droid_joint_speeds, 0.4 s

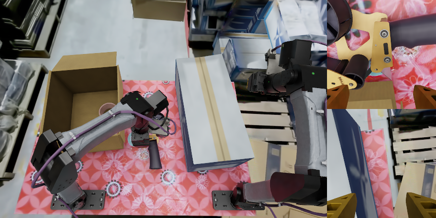R joints -6 90 100 -71 0 0, 364 -350 272, 48 -6 -87, -12 -99 0, 47. L joints -47 105 87 -74 -1 41, 232 68 113, -1 3 -100, -100 -3 1, 62. Camera -7 2 850, 43 -2 -90, 0 -100 2

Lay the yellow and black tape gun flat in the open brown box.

[0.00, 0.00, 0.00, 0.00, 0.00, 0.00, 0.50, -0.01, 0.01, 0.01, -0.01, -0.01, -0.01, 0.34]
